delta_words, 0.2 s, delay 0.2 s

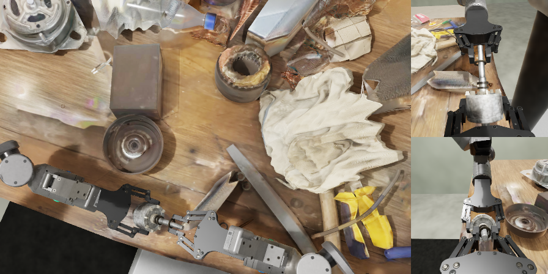R -54 875 27, -94 15 32, 32 -1 95, 18. L -112 923 44, 91 29 -31, -32 -1 -95, 53. Camera 1026, 0 98 21, 100 0 0

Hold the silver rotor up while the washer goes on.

R left 7 down 9 away 1 tipaway 1 tipleft 3 close 14 L right 0 tipaway 0 close 20
